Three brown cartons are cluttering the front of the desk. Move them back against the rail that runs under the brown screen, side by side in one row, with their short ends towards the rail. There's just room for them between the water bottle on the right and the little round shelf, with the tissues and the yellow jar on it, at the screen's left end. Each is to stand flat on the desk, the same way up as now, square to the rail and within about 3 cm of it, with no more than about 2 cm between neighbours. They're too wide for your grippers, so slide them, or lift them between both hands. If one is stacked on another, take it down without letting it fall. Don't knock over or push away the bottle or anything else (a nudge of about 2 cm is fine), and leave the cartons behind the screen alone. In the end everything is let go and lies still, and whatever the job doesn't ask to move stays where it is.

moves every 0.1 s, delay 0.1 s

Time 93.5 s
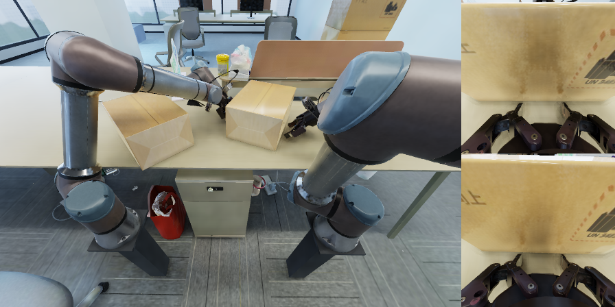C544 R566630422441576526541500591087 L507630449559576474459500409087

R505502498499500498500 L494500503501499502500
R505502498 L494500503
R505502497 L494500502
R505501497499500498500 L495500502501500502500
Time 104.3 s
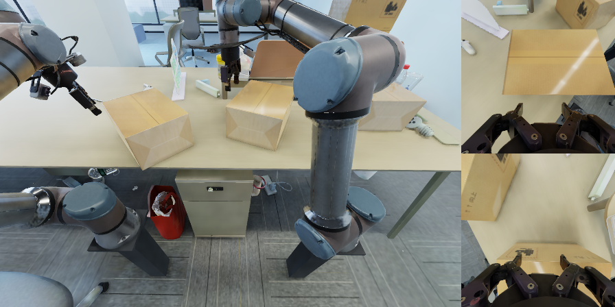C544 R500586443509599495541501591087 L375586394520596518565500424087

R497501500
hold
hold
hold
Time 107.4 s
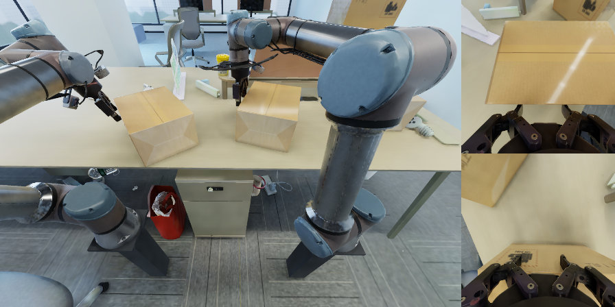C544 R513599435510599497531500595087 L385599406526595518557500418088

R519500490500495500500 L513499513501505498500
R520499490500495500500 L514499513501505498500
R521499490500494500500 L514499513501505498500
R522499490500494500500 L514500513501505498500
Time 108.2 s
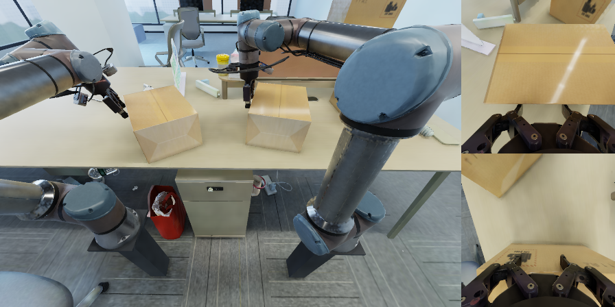C544 R522599430510599498522500598087 L391599412530594517550500413088

R520500492500495499500 L512499510501504498500
R520500493499495499500 L513499510501504498500
R517500494499496499500 L511499508501504499500
R519499493500496500500 L511500509501504499500
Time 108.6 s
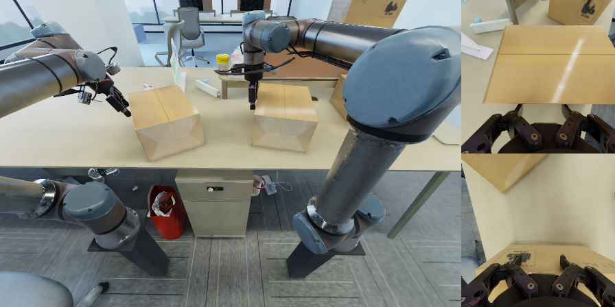C544 R526599428510599498518500598087 L394598414532593517547500412088

R521500493500495500500 L511500509501504498500
R522500493500495500500 L512500509501504498500
R523500493500495500500 L512500509501504498500
R524500493500495500500 L512500508501504498500
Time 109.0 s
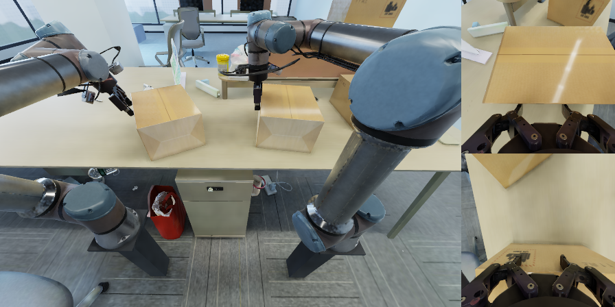C544 R530599427510599499514500599087 L396598416533593516544500410088

R525500493500495500500 L512500508500504498500
R524499494500495500500 L511500507500504499500
R524499495500496500500 L511499507500504499500
R525499495500496500500 L510499507500503499500
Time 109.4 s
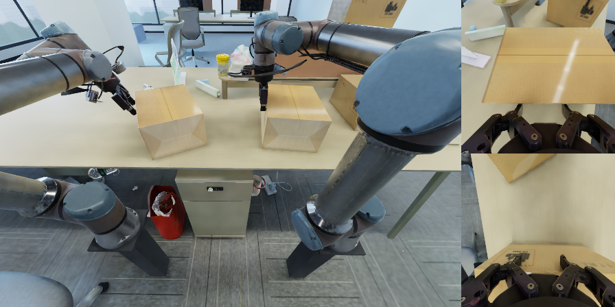C544 R535598425510599499510500600087 L398598418535592516541500409088

R525500496500496500500 L510499507501503499500
R526500496500496500500 L510500507501503498500
R525500496500496500500 L510500506501503498500
R525500496500496500500 L510500506500503498500
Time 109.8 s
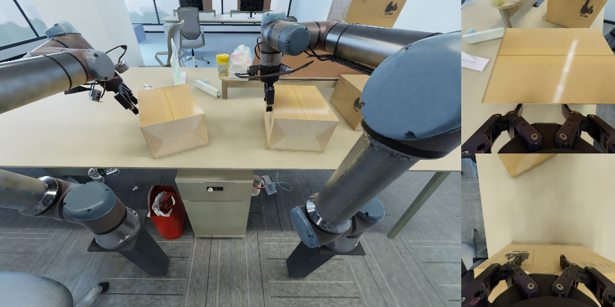C544 R541598424510599499506500600087 L400598420536592516539500408088

R526500497500497500500 L510500506500503498500
R526500497500497499500 L511500506500503499500
R527500498 L511500506500503499500
R527500498500497499500 L511499506501503499500
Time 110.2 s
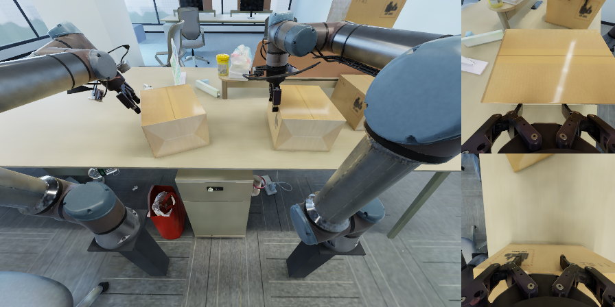C544 R547598423510599500503500600087 L402598421537592515537500407088

R522500498 L509499505500503499500
R522500499 L510499505501503499500
R522500499 L511500506500504498500
R524500500500499500500 L512500507500504498500
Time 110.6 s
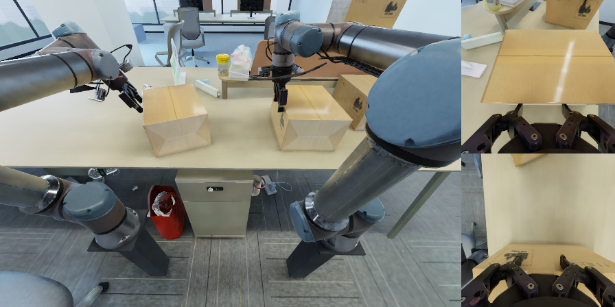C544 R552598423511599500501500600087 L404598422538591514535500406088

R525500500 L513500507500504498500
R526500500500498500500 L513500507501504498500
R522500500 L511500506501503498500
R522500501 L513500506501504498500
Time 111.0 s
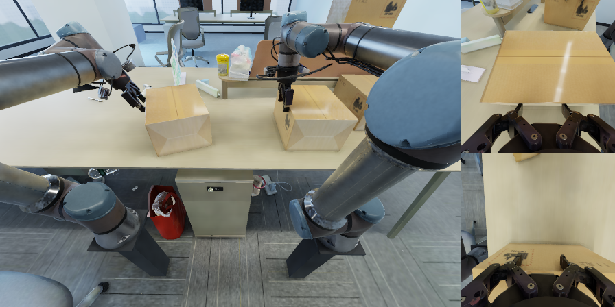C544 R558598423511599500500500600087 L407598424540591514532500405088

R523500501 L514500507500504498500
R524500502 L516500508500504498500
R526500502 L517500508500505498500
R526500502 L518500508500505498500
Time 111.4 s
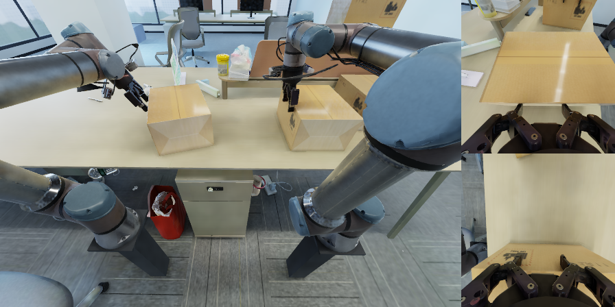C544 R563598424510599500499500600087 L410598426542590513529500404088

R522500502 L515500507501504498500
R522500502 L517499507501504498500
R522500502 L518499507501504497500
R524500503 L521499508501505497500
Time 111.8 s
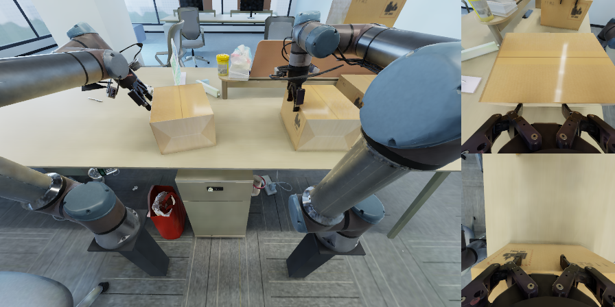C544 R568598424510599500499500600087 L414598427544589512526500403088

R525500503500501500500 L522500508500505497500
R526500503 L523500508500506497500
R522500502 L520500507500505497500
R522500502 L520500506500505497500
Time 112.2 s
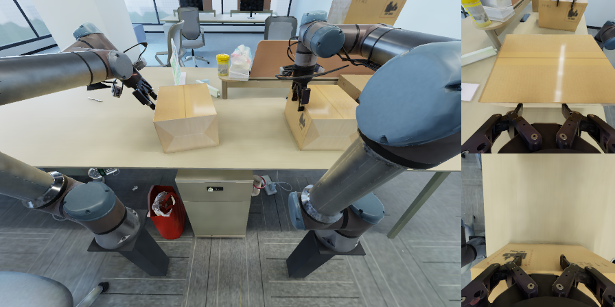C544 R574598425510599500499500600087 L418598429546588510522500402088

R522500503500502500500 L521500506500504497500
R523500503 L523500506501504497500
R525500504 L524500506501504497500
R526500504 L525500505501504497500
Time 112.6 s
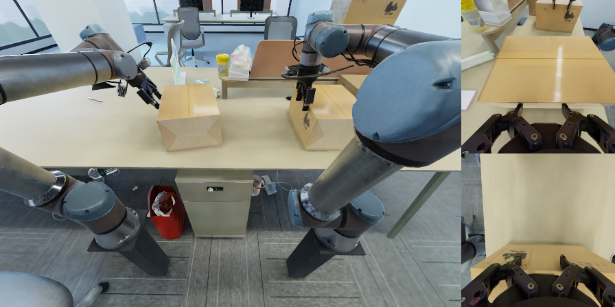C544 R578598426510599500501500600087 L423598431548587509518500402088

R500500500 L500500500500500500500
R500500500
R495500499 L496500499
R496500499 L496500499
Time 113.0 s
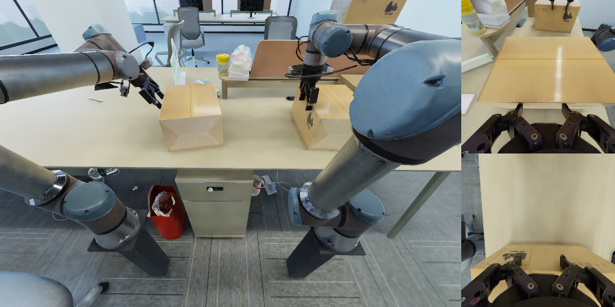C544 R580598426510599500501500600087 L424598431549587509518500402088

L497500499
hold
hold
hold
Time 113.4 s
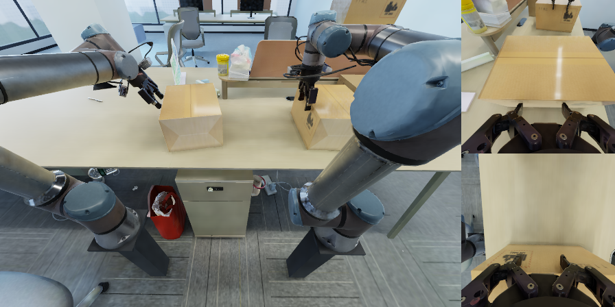C544 R580598426510599500501500600087 L423598431548587509519500402088

hold
R503503501 L503500501
R505507502 L505500501
R509506504 L509500502500501499500
R513505505 L511500504
R515502507 L514500505500502498500
R516500508500499500500 L517500506500502498500
R517499508 L519500506500502497500
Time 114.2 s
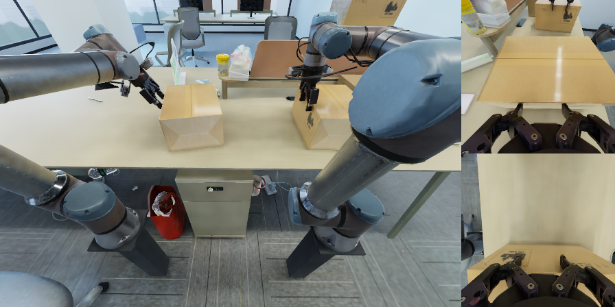C544 R582599427510599500501500600087 L425598431549587509518500402088

R518498509 L521500506500502497500
R516498507 L522500506500502497500
R514499506 L522500507500502497500
R507500504 L523499507501502497500
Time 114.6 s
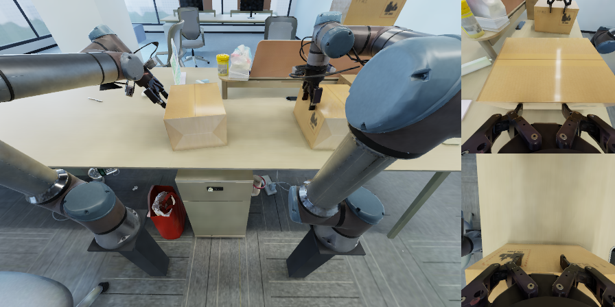C544 R586599429510599500500500600087 L430598433551586508516500401088

R501500503 L524499507501502497500
R497494502 L525499506501502497500
R494489501 L525500506501502497500
R494488501 L521500504500501497500
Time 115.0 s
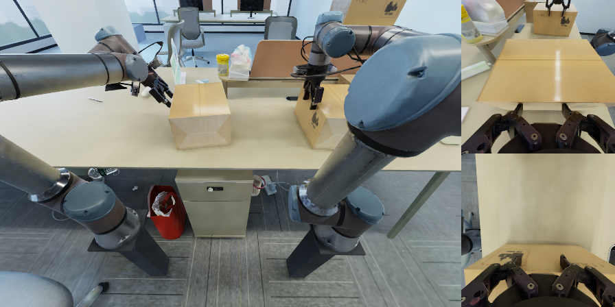C544 R586598430510599500500500600087 L435598434553584508515500401088

R495485500 L518500504
R496482500 L515500503
R497479500 L514500503500501498500
R498477501 L513500503
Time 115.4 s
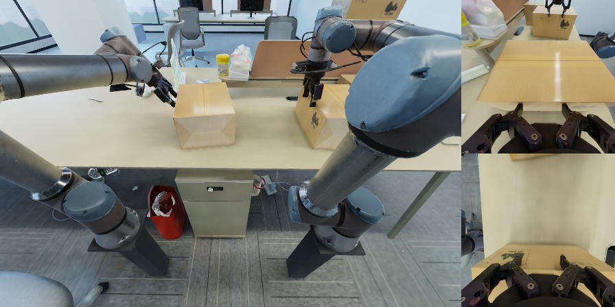C544 R585594429510599500500500600087 L439598435554584508514500401088

R498476501 L513500503
R499481501 L510500502
R499484500 L513500502500501498500
R500487500 L517500503500501497500
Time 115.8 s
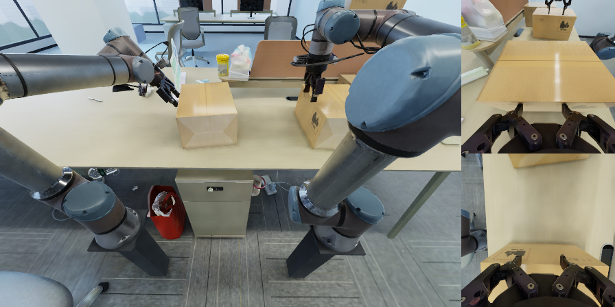C544 R585590430510599500500500600087 L441598435555583508514500401088

R500488500 L520500504500501497500
R502491495500495500500 L523500504501501496500
R504494491500491500500 L525500504501501496500
R506496486500487500500 L526499504501501496500
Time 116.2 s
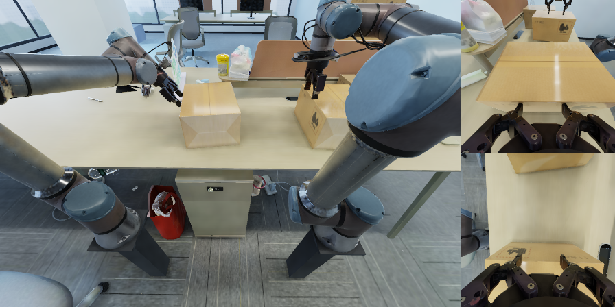C544 R585587429510599500498500600087 L446598436557582508513500401088

R508498484500485500500 L525500503500500497500
R508500482500485501500 L525501503500500497500
R509500481500485501500 L525501503500500497500
R509501480500485501500 L525501503500500496500
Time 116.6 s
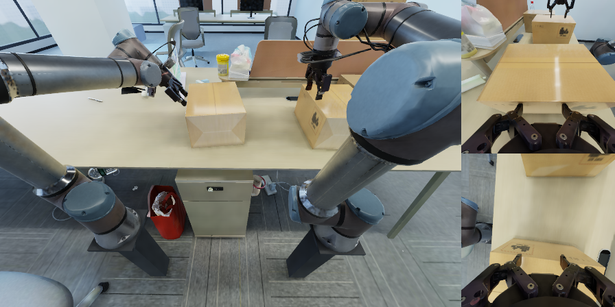C544 R586586425510599501486500599087 L452598437559580508513500401088

R509501480500485500500 L526501504500501496500
R508501480500486500500 L525501503500501496500
R508501480500487500500 L525501503500501497500
R508501480500487500500 L526501503500501497500
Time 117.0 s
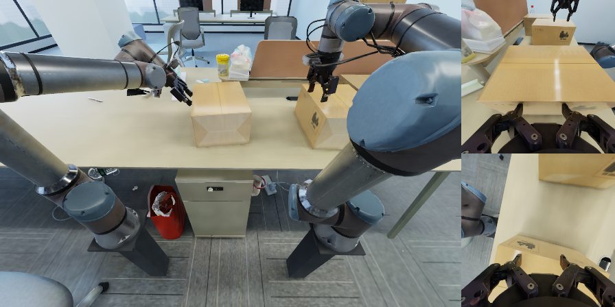C544 R588586420510600503474500597087 L457598438562578508513500401088

R509501480500487500500 L526500503500500497500
R509501479500487500500 L527500504500500496500
R509501479500487500500 L527500504500500496500
R508501483500489500500 L522500503500500497500
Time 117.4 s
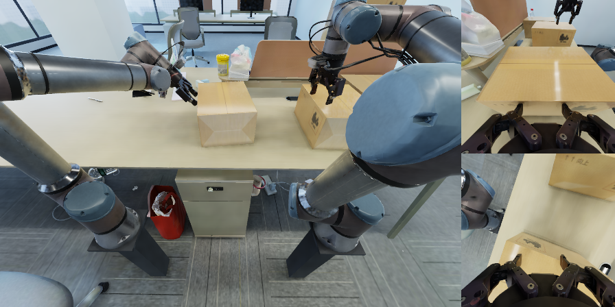C544 R590586416509599504464500593087 L463598439564577508513500401088

R508501483500489500500 L522500503501500497500
R508501482499489500500 L523500503501500497500
R508501481499488500500 L524500503501501496500
R508501480499488500500 L525500503500501496500
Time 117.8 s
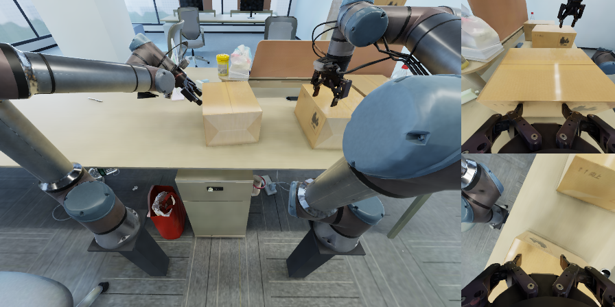C544 R592586411509599504455500589087 L468598440566575509513500401088

R508501479500487501500 L526500503500501496500
R507501483500489501500 L522500503500501497500
R507501482500489501500 L522500505500500497500
R507501482500489500500 L522500506
